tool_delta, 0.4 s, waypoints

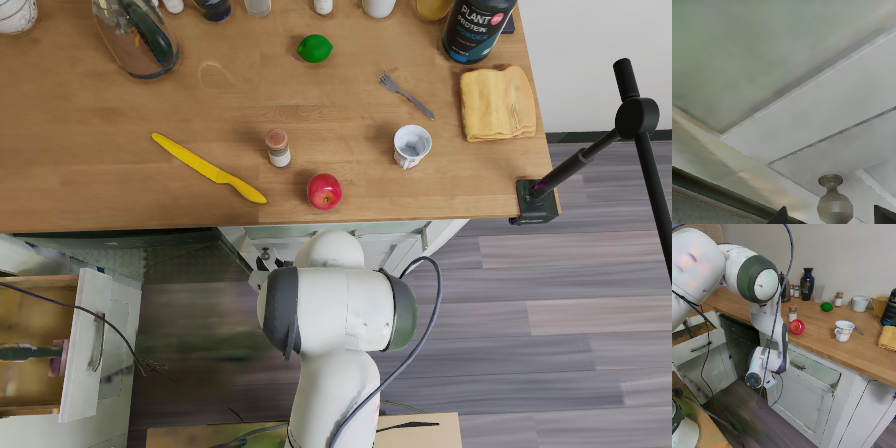R -171 1193 258, -51 57 64, 77 63 5, 53. Camera 1456, 2 95 30, 100 -2 0

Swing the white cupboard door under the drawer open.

R495509529498501501501
